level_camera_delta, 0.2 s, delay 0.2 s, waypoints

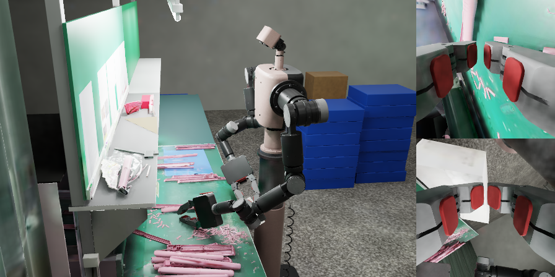R 235 1012 1782, 40 65 -65, 87 -48 6, 9. L -127 1008 1676, -61 49 62, 28 87 -41, 22. Camera 1027, 0 34 94, 100 0 0

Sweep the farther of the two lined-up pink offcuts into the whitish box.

R500499500500501501499 L507500508501508501501
